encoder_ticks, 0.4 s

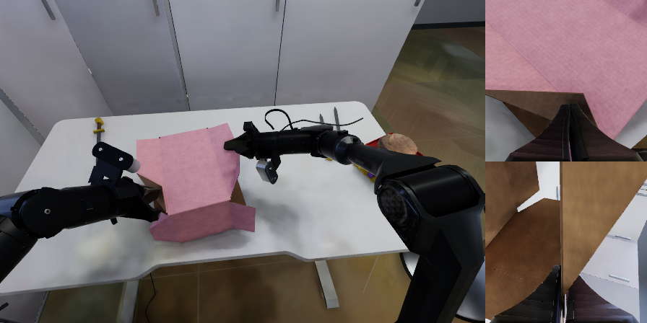R joints 11 113 -76 -89 -59 -37, 424 -9 157, 27 92 -29, -8 32 95, 3. L joints -15 61 -48 -24 40 29, 278 152 185, 58 -37 -72, -54 -84 1, 0. Camera -15 -10 607, 65 -5 -76, -7 -100 0
2171,3330,1182,1030,1378,1621,3,1882,2747,1497,1777,2498,2374,0

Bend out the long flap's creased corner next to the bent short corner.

2171,3330,1182,1030,1378,1621,0,1882,2733,1498,1782,2496,2365,0
